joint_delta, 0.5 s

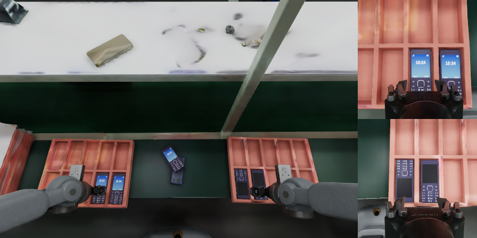R joints -106 -49 20 130 143 -3 20, 299 -336 109, 19 -1 -98, -4 -100 0, 71. L joints -68 -22 150 -123 -129 18 -34, 316 347 63, 19 1 -98, -1 -100 -1, 64. Camera 155 3 1024, 47 -1 -88, -1 -100 1

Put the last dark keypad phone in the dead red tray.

R500500500500500500500501 L286479646382445498455506
